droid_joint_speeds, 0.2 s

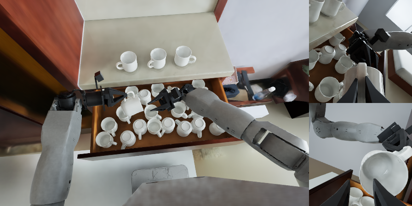R joints -24 -27 55 70 -54 39 86, 427 37 269, -40 88 27, 91 34 24, 30. L joints -6 25 -1 -103 22 43 71, 465 147 327, 17 -96 -23, -77 -27 57, 9. Torso joints -44. Base. Head -6 66. Camera 166 53 897, 40 -4 -92, -10 -99 0

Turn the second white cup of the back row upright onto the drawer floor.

[-0.04, 0.20, 0.00, -0.17, -0.08, 0.09, 0.17, 0.65, -0.03, -0.01, 0.06, 0.01, 0.03, 0.02, -0.01, 1.00, 0.000, 0.000, 0.000, 0.01, 0.00, 0.00]
